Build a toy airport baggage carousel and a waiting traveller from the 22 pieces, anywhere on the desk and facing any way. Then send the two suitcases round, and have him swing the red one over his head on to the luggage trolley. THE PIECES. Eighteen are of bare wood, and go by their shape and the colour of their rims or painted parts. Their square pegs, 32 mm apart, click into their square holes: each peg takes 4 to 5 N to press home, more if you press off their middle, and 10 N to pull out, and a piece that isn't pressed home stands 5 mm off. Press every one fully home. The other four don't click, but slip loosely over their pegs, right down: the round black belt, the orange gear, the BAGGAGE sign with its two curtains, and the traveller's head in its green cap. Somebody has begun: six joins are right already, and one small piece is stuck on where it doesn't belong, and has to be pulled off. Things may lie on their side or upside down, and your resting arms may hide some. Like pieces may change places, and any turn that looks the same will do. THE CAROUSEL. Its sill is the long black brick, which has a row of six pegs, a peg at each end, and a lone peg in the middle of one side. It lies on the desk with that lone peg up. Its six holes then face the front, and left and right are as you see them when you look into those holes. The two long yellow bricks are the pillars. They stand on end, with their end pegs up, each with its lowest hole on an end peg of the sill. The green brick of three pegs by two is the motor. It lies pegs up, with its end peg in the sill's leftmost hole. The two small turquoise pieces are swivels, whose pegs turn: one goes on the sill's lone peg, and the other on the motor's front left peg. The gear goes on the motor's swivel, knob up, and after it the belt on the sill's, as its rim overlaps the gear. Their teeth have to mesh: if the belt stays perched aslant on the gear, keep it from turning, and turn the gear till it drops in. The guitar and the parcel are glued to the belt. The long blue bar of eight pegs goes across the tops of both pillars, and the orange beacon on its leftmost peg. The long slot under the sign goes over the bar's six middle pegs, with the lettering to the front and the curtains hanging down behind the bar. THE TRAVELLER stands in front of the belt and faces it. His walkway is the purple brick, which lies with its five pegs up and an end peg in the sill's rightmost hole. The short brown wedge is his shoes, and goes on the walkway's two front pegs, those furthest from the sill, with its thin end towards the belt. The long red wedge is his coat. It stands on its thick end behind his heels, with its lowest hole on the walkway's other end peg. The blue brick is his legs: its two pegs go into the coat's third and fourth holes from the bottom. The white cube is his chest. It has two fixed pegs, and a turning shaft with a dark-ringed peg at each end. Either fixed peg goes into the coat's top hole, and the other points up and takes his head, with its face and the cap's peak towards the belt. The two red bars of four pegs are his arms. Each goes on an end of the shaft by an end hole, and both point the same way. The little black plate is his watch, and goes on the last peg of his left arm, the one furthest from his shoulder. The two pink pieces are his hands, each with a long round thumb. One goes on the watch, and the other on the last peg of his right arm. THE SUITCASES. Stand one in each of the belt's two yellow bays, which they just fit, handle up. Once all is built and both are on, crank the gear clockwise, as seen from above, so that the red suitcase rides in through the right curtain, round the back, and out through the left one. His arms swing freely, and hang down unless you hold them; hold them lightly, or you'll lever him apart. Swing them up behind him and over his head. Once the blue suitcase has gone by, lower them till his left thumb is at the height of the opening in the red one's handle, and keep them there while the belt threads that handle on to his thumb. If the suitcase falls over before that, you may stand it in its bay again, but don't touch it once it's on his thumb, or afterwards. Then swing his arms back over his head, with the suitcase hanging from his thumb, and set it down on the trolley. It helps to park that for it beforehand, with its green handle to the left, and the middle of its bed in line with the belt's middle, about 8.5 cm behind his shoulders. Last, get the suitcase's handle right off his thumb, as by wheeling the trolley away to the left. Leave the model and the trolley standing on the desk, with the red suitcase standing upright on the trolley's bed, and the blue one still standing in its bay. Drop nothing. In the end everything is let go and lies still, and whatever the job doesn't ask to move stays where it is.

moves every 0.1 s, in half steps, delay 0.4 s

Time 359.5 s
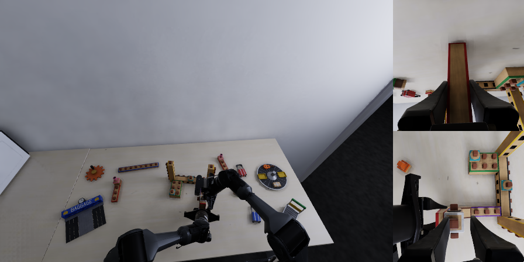C546 R512699333462592506510497599029 L512723324507581559401502510031

R520454501497506503500 L510474513506502495490
R527442505498508504500 L510476513506502495490
R532466517497520508517 L510476513506502495490
R532492525497532514517 L511474514506502495490
R534516531495540518508 L510474513506502495490
R533526538497544520500 L510476513506502495490
R536528541499546520500 L511474514506502495490
